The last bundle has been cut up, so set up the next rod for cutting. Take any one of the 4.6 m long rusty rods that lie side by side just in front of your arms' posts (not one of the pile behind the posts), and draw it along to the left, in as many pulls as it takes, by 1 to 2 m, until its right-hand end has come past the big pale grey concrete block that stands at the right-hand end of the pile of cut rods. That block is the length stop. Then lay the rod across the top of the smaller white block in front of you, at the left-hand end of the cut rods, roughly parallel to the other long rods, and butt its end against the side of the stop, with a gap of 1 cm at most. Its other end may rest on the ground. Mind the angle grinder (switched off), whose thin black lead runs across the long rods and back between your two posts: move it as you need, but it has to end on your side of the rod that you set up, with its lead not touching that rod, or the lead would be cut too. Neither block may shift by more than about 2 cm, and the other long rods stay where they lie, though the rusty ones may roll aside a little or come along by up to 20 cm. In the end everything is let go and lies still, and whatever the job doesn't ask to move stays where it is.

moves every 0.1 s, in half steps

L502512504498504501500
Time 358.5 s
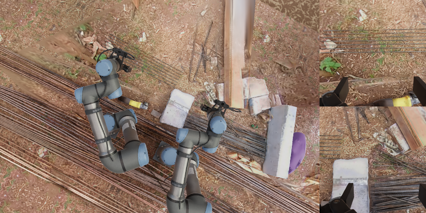C579 R616791301523588542589498454088 L476792370521588543589501455088

L505544511496514506500
L512596521491530513500
L522648523485546520500
L534692515481560525500
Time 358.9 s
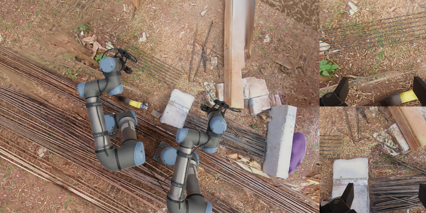C579 R616791301523588542589498454088 L478810373521592534578505437088

L545724497477572526500
L554748468475582527500
L556756436473590528500
L552752403473592528500
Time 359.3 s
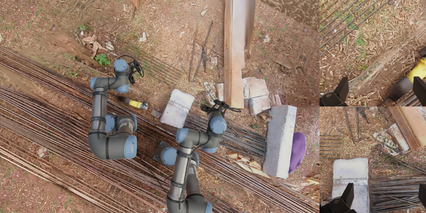C579 R616791301523588542589498454088 L488854367515598509536503407088

L543734379474592525500
L530708360475586523500
L515674356476580520500
L500636368479568516500
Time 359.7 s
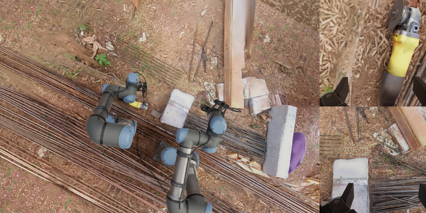C579 R616791301523588542589498454088 L493890343501599489484490402088

L493596395484552512500
L493556433490532507500
L496524469495514503500
L498506492
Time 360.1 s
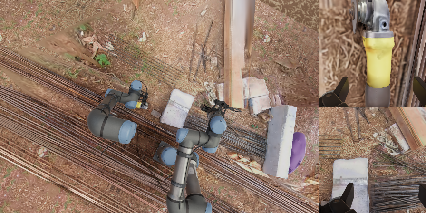C579 R616791301523588542589498454088 L492900331494598484466483407088

hold
hold
hold
L498512501
L497538499
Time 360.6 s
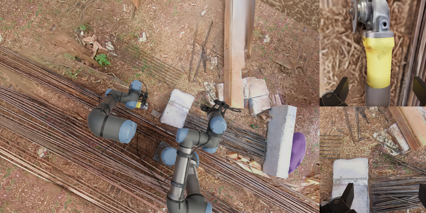C579 R616791301523588542589498454088 L492901331494598484466483408088

L493568494
L491586486
L489580481
L492556484
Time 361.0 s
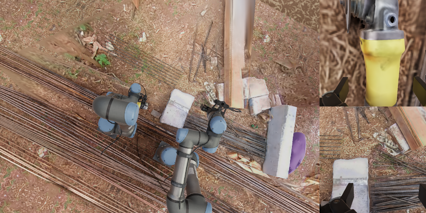C579 R616791301523588542589498454088 L490914329494598484466483408088

L496526491
L499508498
hold
hold
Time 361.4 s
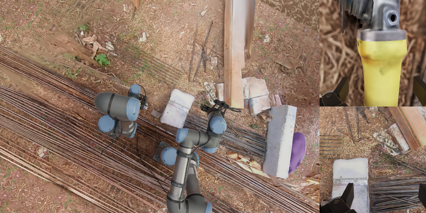C579 R616791301523588542589498454088 L490916329494598483466482408088

hold
L499500498500502500460
L499498498500502500460
L499498498500500500460
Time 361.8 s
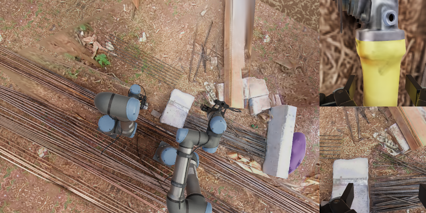C579 R616791301523588542589498454088 L490916328494598483465482408063

L500500500500500500460
L500500500500500500460
L499500498500500500460
L500490500500500500460
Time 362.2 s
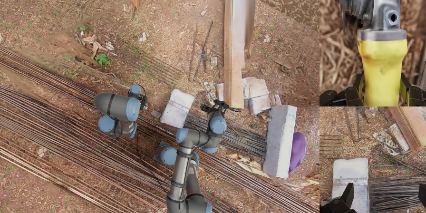C579 R616791301523588542589498454088 L490916328494598483466482408052

L500480500500500500460
L501474502
L500474504
L501474506
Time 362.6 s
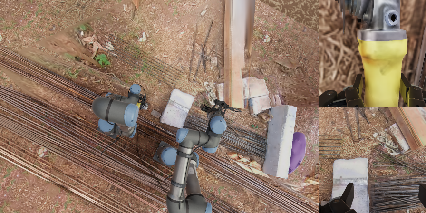C579 R616791301523588542589498454088 L490912328494598483466482408052

L501472506
L503472505
L502474504
L502474504
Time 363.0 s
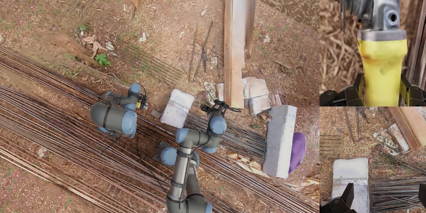C579 R616791301523588542589498454088 L490908328494598483466482408052

L501474506
L501482506
L501492506
L500498504
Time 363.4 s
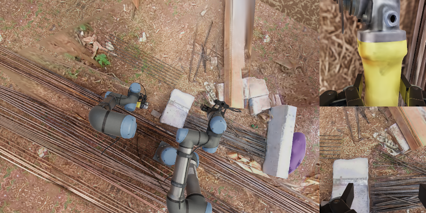C579 R616791301523588542589498454088 L490905328494598483466482408052

L500498504
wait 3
L499498507502498499490
L492498521503488501490
L483498543503474501490
L467498566503456501490
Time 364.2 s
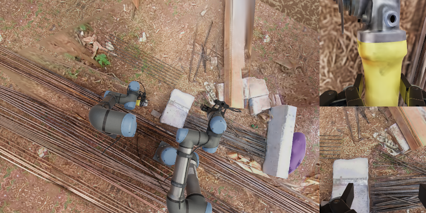C579 R616791301523588542589498454088 L488905333495599484475483405052

L451496585502442499490
L432496600502430499490
L411496612502420499490
L385498618501412502490
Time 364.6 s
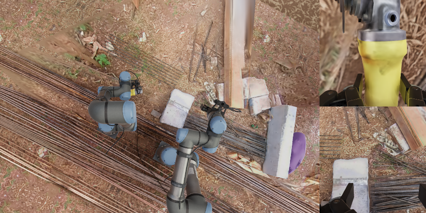C579 R616791301523588542589498454088 L475904351503599485518485403051

L358498617501404502490
L331498612501396502490
L500500500500500500490
L500500500500500500460
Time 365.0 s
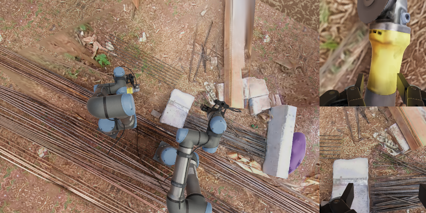C579 R616791301523588542589498454088 L466904359504599487535486407046

L489500505497480499460
L536506474494500496460
L509502491497500499473
L503502496500500500488
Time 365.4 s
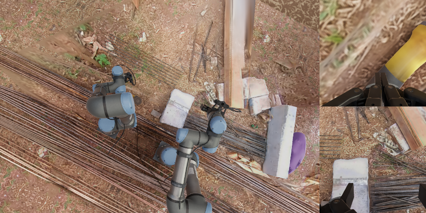C579 R616791301523588542589498454088 L467904359506599485539484409002

hold
L501502497
L502502495
L500502496
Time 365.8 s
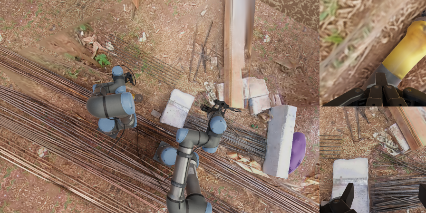C579 R616791301523588542589498454088 L467904358506599486539485409001

hold
hold
hold
L500490500500500500540
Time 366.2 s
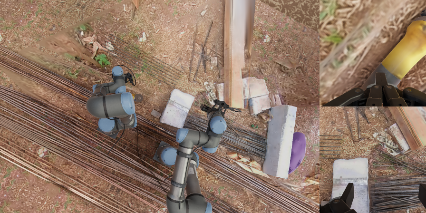C579 R616791301523588542589498454088 L467904358506599486539485409001

L500480500500500500540
L501472502500500500540
L500472504500500500540
L499482503500500500540
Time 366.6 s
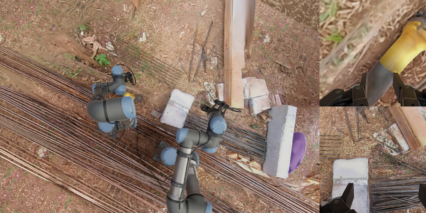C579 R616791301523588542589498454088 L467900358506599485539484409044

L501492502500500500540
L501500502500500500538
L501500502500500500526
L500500500500500500514
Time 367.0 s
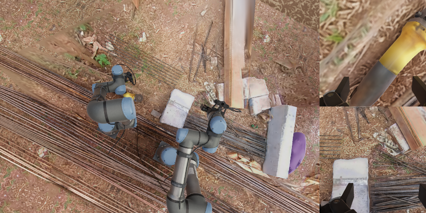C579 R616791301523588542589498454088 L467900358506599485539484409087

hold
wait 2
L504500498500506500500
L512500492500522500500
L523502483500544500500
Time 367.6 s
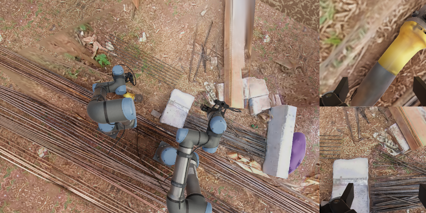C579 R616791301523588542589498454088 L469900358505599485532484406088

L532504474500562500500
L539506466498572501500
L539506464497576499500
L534506464497572499500
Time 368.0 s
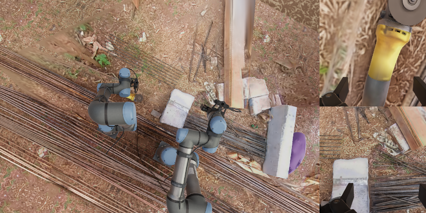C579 R616791301523588542589498454088 L475900352498599484489484402088

L527506468497560499500
L517502479498540501500
L508500489498518501500
hold
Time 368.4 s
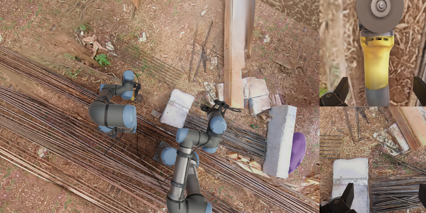C579 R616791301523588542589498454088 L478901349494598483467482407088

hold
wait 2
L500500500500512500500
L499500498502540499500
L497500499500564500500
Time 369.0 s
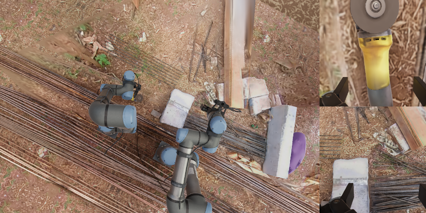C579 R616791301523588542589498454088 L478901349492599485454483413088

L498502496500562500500
L498502496498534501500
L499502498500510500500
hold
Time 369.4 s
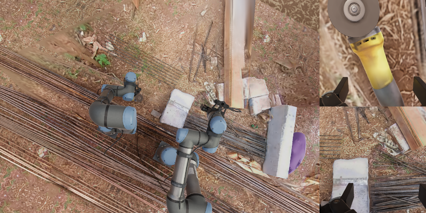C579 R616791301523588542589498454088 L478901349489598487437483424088

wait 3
L499524498500488500500
L496572497500460500500
L494614492500436500500
L493606486500440500500
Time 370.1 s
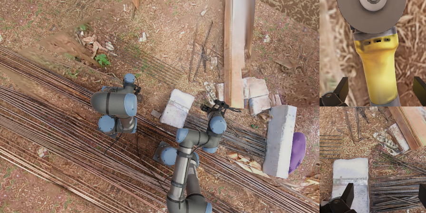C579 R616791301523588542589498454088 L477914348493599485458483411088

L497556488500468500500
L500514496500492500500
hold
hold
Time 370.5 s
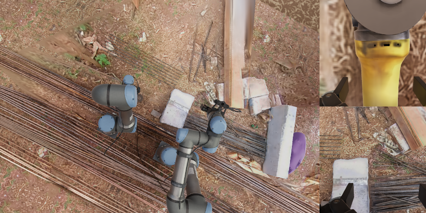C579 R616791301523588542589498454088 L477918347494598484466483407088

hold
hold
L501500502500500500460
L500500500500500500460
L500500500500500500460
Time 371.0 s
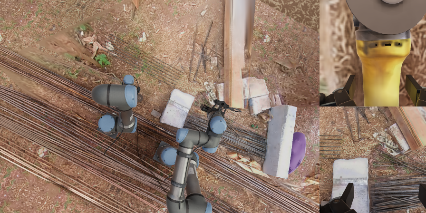C579 R616791301523588542589498454088 L477918347494599484466483407063

L500500500500500500460
L500500500500500500460
L499498498500500500460
L500490500500498500460
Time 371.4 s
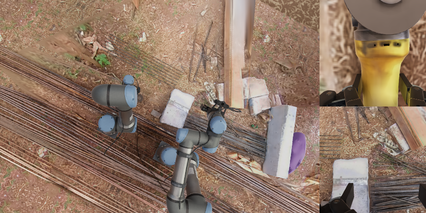C579 R616791301523588542589498454088 L477918346494598484466483408054

L499478498500498500460
L498474501
L499474503
L499474503
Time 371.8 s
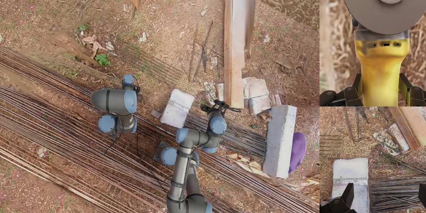C579 R616791301523588542589498454088 L477914346494598483467482407054

L500474504
L500474504
L500474504
L499476503
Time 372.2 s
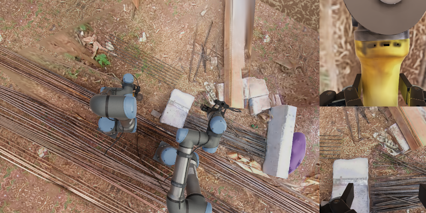C579 R616791301523588542589498454088 L477909346494598483467482407054

L500476504
L500484504
L500492504
hold
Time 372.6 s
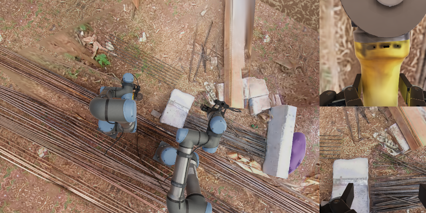C579 R616791301523588542589498454088 L477907346494598483467482407053

hold
L496498506500498500490
L486498518502488499490
L470498536502472499490
L452500553503454501490
L432498567503438501490
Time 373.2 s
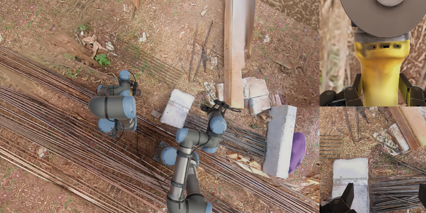C579 R616791301523588542589498454088 L471906353497599484485483403053

L409500575503426501490
L386498582504414500490
L364500581504404503490
L341500576504396503490
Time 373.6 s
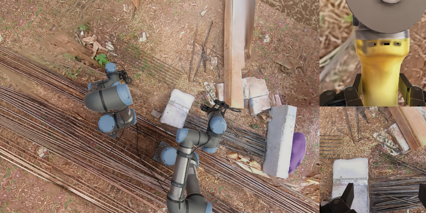C579 R616791301523588542589498454088 L450906367505599486538486409053

L319502567503390501490
L298502550504386500490
L283502531503382501490
L500500500500500500490
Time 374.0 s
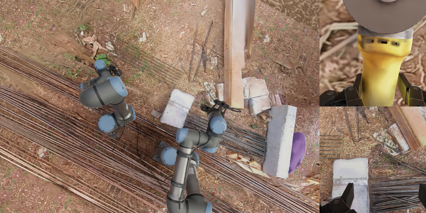C579 R616791301523588542589498454088 L439907372508599488559486421052

L500500500500500500490
L500496500
L531500495
L519500498
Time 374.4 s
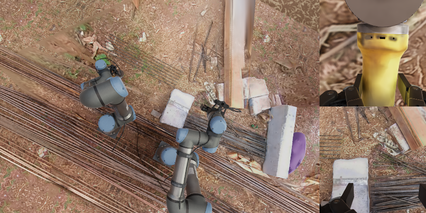C579 R616791301523588542589498454088 L440907372508599488560486421052

L509500500
hold
hold
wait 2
L507498490500514500490
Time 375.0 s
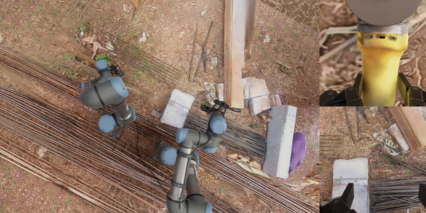C579 R616791301523588542589498454088 L440907372508599488559486421052

L512498483499528498490
L517498475497540499490
L518498476497542499490
L519498474497542499490
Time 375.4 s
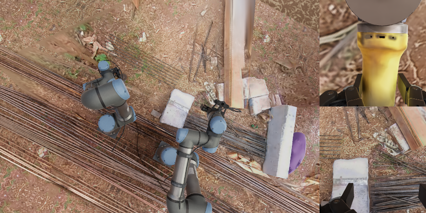C579 R616791301523588542589498454088 L443907368505599486540485410052

L519498474499542498490
L516500473497538499490
L517500475497538499490
L515502475497536499490
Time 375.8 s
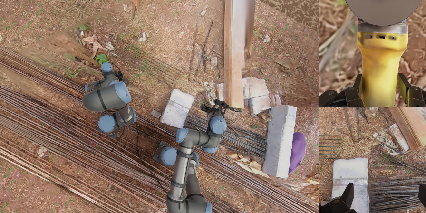C579 R616791301523588542589498454088 L446906363503599483517483403052

L514502474499536498490
L512502474500534500490
L512502474500532500490
L512504474500530500490
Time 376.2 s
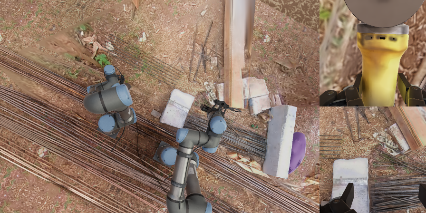C579 R616791301523588542589498454088 L449907359500599483496483402051

L512506474500528500490
L512506474500528500490
L512506474501526502490
L510506473501526502490
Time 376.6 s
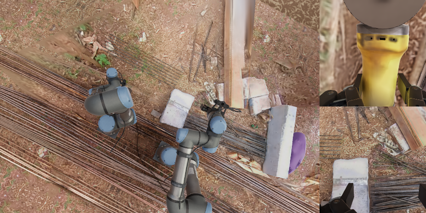C579 R616791301523588542589498454088 L451908354497599483480483404051

L511506475501526502490
L511506475500526500490
L512506474500526500490
L511508475500526500490
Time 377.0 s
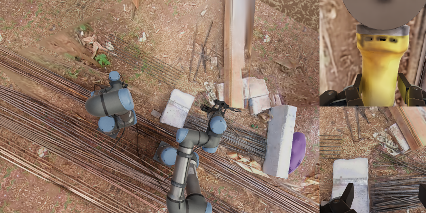C579 R616791301523588542589498454088 L453909349494599484465483408051

L511510475498526501490
L508518483500518500490
L505524487500510500490
L500526496
